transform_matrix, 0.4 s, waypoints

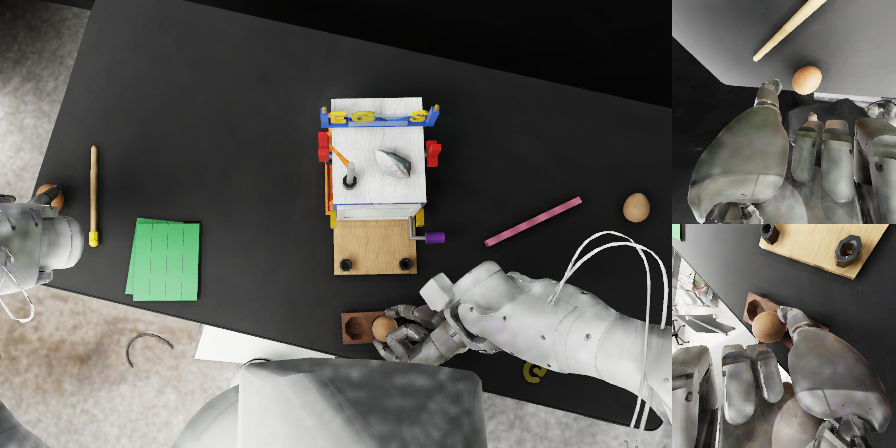R 236 -42 41, 13 78 -61, 99 -17 0, 38, tips -48 -72 199, -47 -121 200, -24 -78 96, -5 -82 91, 16 -87 80. L 303 599 68, 37 6 -93, -42 90 -11, 70, tips -54 56 200, -53 139 200, -25 77 99, -5 79 94, 14 83 85. Camera 245 48 1012, 15 4 -99, 24 -97 0
right matrix: 0.108 0.985 0.134 0.236 0.598 -0.172 0.782 -0.042 0.794 -0.004 -0.608 0.041; gripper: 0.038; thumb: -0.048 -0.072 0.199; index: -0.047 -0.121 0.200; middle: -0.024 -0.078 0.096; ring: -0.005 -0.082 0.091; little: 0.016 -0.087 0.080
left matrix: -0.830 -0.416 0.372 0.303 -0.425 0.903 0.061 0.599 -0.362 -0.107 -0.926 0.068; gripper: 0.070; thumb: -0.054 0.056 0.200; index: -0.053 0.139 0.200; middle: -0.025 0.077 0.099; ring: -0.005 0.079 0.094; little: 0.014 0.083 0.085

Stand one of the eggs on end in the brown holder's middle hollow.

right matrix: 0.105 0.986 0.131 0.235 0.599 -0.168 0.783 -0.042 0.794 -0.003 -0.608 0.037; gripper: 0.025
left matrix: -0.830 -0.415 0.372 0.303 -0.424 0.904 0.061 0.599 -0.362 -0.107 -0.926 0.068; gripper: 0.072; index: -0.053 0.138 0.200
